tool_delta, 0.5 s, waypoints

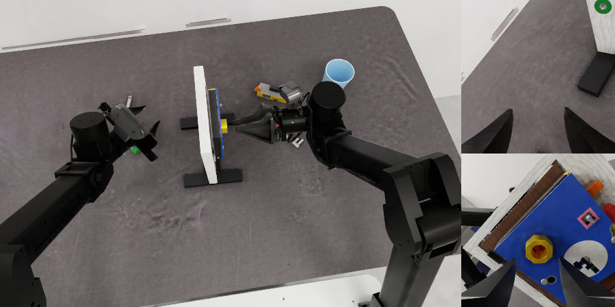R 13 576 280, -99 0 -11, -7 72 69, 39. L -212 658 344, 38 49 78, 63 47 -61, 47. Camera 747, -1 94 35, 100 1 0

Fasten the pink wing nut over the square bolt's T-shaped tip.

R501500499500500499502 L402456443525446413504
